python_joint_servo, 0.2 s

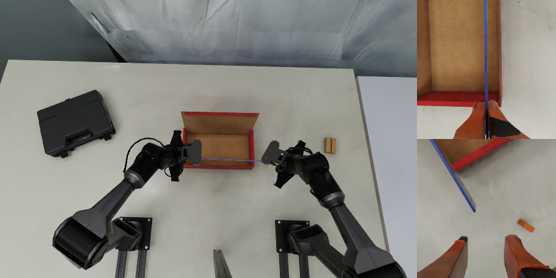R joints 16 72 -48 -2 58 -42, 236 -228 164, 22 3 -97, 85 -50 18, 33. L joints -28 84 -53 -14 46 69, 252 108 155, 13 -26 -96, -99 1 -14, 2. Camera 60 22 971, 31 0 -95, 2 -100 0
right.servo_j([0.283, 1.252, -0.841, -0.035, 1.008, -0.726])
right.gripper.move(0.033)
left.servo_j([-0.488, 1.463, -0.925, -0.238, 0.800, 1.207])
left.gripper.move(0.002)

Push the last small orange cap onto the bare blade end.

right.servo_j([0.270, 1.287, -0.831, -0.072, 1.006, -0.567])
right.gripper.move(0.034)
left.servo_j([-0.295, 1.367, -0.819, -0.384, 0.849, 1.489])
left.gripper.move(0.000)
